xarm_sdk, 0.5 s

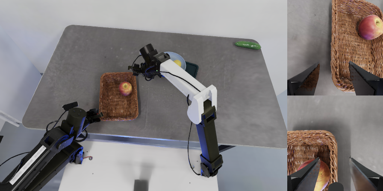R 426 54 117, 30 41 -86, 16 -91 -38, 41. L 193 246 112, 73 -13 -67, 17 -92 36, 42. Camera -91 1 848, 47 2 -88, 9 -100 2
right.set_servo_cartesian([426.2, 53.9, 116.8, -156.0, -19.9, 1.1])
right.set_gripper_position(419)
left.set_servo_cartesian([192.9, 246.1, 112.5, 151.6, -40.7, 30.0])
left.set_gripper_position(426)

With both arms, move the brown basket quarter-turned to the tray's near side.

right.set_servo_cartesian([433.8, 84.6, 50.0, -156.4, -20.6, 0.7])
right.set_gripper_position(422)
left.set_servo_cartesian([218.5, 228.4, 57.2, 150.6, -40.7, 28.9])
left.set_gripper_position(425)
